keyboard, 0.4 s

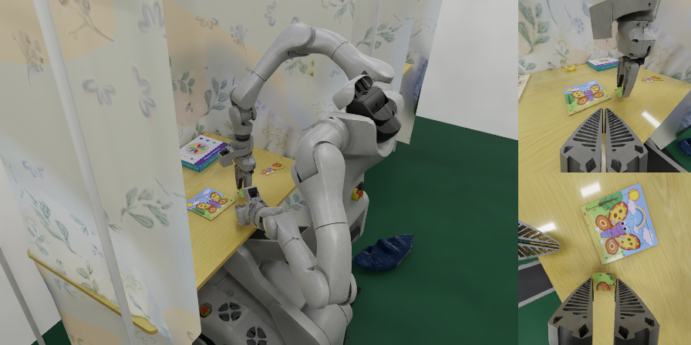R -62 1023 1376, 0 100 0, -53 -1 85, 52. L -75 1012 1246, -36 50 79, 91 0 41, 4. Camera 1061, 0 56 83, 100 0 0

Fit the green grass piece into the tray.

R> x3
